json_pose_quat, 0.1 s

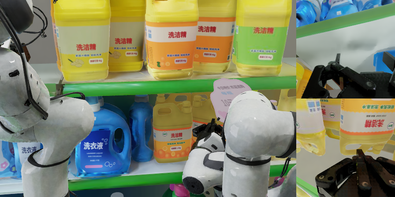R 468 -240 168, 92 -29 25, 31 95 -6, 0. L 351 452 385, 45 0 -89, 4 100 2, 87. Camera -826 -28 638, 96 2 -28, 2 -100 0
{"right": {"position": [0.468, -0.240, 0.168], "rotation": [0.777, 0.075, 0.608, -0.144], "gripper": 0.000}, "left": {"position": [0.351, 0.452, 0.385], "rotation": [0.230, 0.021, 0.973, 0.007], "gripper": 0.087}}

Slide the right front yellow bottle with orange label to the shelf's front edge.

{"right": {"position": [0.474, -0.237, 0.174], "rotation": [0.778, 0.087, 0.602, -0.157]}}
